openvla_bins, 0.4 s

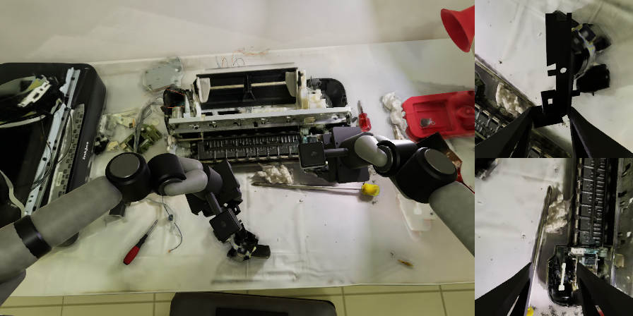R 169 12 793, -41 21 89, -12 -98 18, 45. L -13 90 806, 44 42 79, -82 55 16, 37. Camera 888, -6 -36 -93

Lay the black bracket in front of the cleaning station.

93 144 103 154 48 135 128 134 115 114 97 198 78 75
